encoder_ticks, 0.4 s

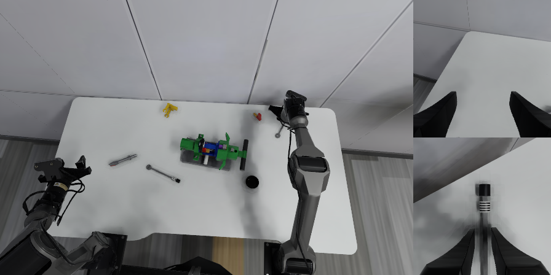R joints -1 142 -116 -13 55 32, 545 -359 19, 24 -18 -96, -47 -88 4, 20. L joints 48 80 -18 61 -34 -36, 280 454 134, 81 19 -56, 23 -97 0, 70. Camera 58 -45 958, 38 3 -92, 5 -100 -1
2040,3660,723,1900,2669,2417,20,2597,2959,1841,2741,1664,1641,70

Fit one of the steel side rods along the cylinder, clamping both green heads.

2040,3669,727,1897,2657,2423,20,2597,2959,1841,2741,1664,1641,70
